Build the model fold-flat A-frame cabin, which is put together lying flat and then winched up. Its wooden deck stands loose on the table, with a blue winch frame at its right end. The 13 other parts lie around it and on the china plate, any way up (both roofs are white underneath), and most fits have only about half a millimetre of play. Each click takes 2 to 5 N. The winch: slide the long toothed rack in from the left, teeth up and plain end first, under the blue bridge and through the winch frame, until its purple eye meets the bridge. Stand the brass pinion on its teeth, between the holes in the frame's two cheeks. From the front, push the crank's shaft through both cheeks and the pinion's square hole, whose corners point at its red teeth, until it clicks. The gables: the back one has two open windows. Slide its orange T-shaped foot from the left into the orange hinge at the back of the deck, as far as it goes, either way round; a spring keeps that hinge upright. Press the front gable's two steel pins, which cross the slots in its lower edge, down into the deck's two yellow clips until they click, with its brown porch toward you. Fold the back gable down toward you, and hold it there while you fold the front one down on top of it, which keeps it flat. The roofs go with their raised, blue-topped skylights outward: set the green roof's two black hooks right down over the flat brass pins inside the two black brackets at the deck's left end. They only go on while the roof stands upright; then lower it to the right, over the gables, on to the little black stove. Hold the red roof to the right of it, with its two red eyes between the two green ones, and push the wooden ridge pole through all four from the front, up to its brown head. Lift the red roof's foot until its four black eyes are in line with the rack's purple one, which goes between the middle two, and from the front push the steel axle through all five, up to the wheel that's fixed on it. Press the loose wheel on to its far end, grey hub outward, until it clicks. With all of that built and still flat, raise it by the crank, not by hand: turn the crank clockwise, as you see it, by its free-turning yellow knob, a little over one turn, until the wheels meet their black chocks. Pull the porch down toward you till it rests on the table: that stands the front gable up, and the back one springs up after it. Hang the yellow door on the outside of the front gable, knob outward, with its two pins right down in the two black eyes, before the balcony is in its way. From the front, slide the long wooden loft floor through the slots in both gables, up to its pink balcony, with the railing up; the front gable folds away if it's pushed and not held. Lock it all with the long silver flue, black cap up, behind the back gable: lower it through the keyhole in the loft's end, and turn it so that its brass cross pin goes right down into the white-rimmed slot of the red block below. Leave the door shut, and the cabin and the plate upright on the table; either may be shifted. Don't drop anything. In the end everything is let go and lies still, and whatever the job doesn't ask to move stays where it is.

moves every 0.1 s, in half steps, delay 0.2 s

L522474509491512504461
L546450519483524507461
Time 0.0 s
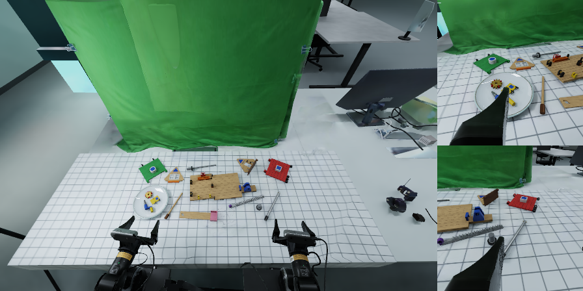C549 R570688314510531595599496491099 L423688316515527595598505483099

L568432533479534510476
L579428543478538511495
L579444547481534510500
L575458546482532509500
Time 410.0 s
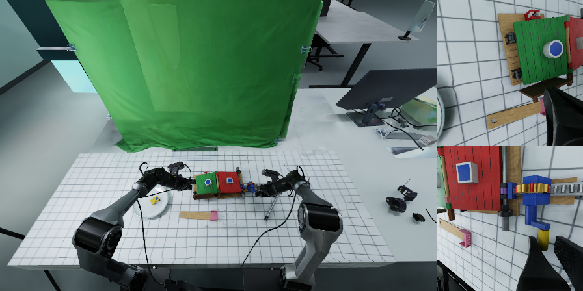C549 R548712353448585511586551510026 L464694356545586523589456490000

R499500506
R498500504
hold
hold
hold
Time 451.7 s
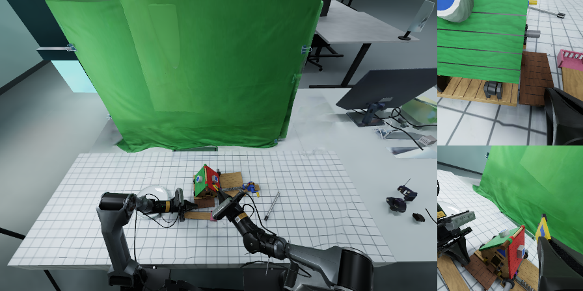C549 R497666338448515584574458553003 L469720343588544518521499402000

R485572503464524517500 L504502500
R486576502467524517500 L504502500
R486578502468524515500 L504502500
R490556502478518511500
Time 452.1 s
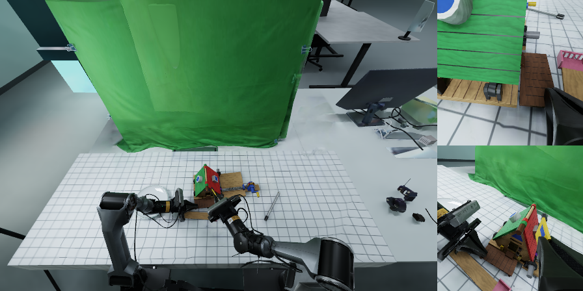C549 R495679338457530585584477550003 L470720343588543518521500402000

R489556503482518509500
R489564508482520509500
R489566508482520509500
R490558511486518509500
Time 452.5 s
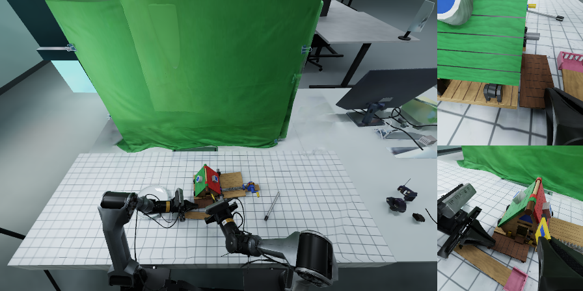C549 R493692338465541584590489542003 L470720343589542518520499402000

R493546514489514508500
R493538514495512506500
R495530513495510504500
R496524512498508504500
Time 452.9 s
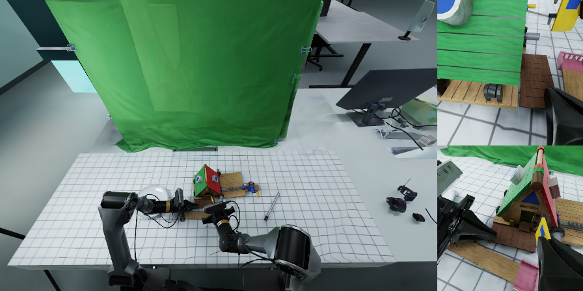C549 R492703339472548583594496534003 L470720343589542518520499402000

R499510511498506504500
R501502516
R501498521
R498502521
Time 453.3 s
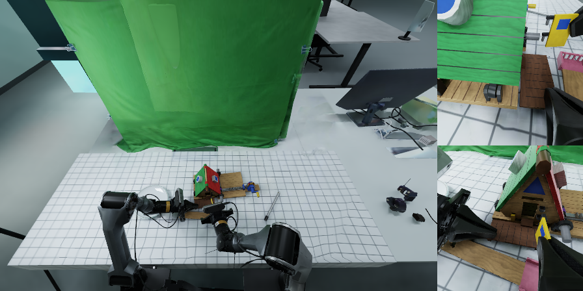C549 R491708340474551582595499531003 L470720343589542518520499402000

R494504520
R493504519
R493500514
R495498509
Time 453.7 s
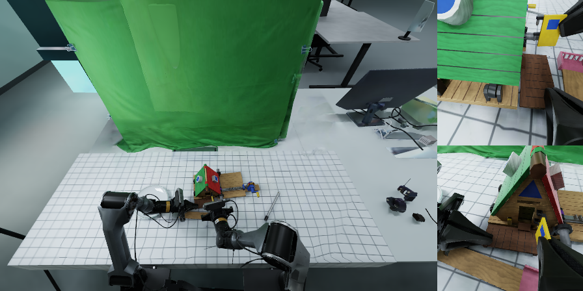C549 R491708343476550583596500528003 L470720343589542518520499402000

R495498504
R495498504
R496498503
R496498503
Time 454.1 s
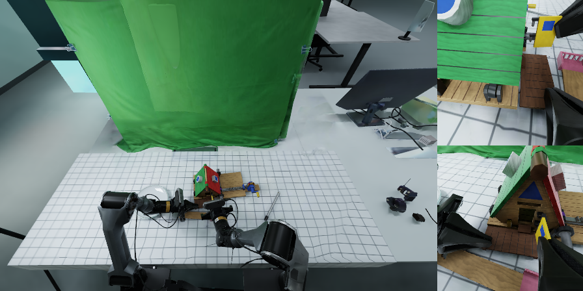C549 R491709344476550583596500528003 L470720343589542518520499402000

R496498503
hold
hold
hold
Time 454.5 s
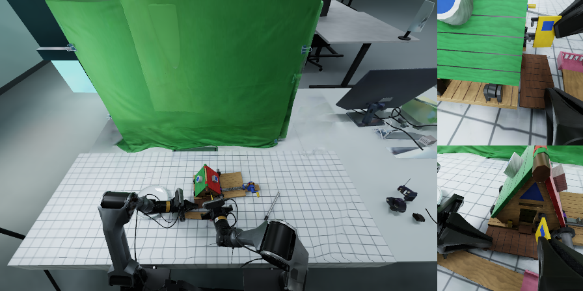C549 R491708344475550583596499529003 L470720343589542518520499402000

hold
R500500504500502500500
R500500509
R501498512
R503500513501502498500
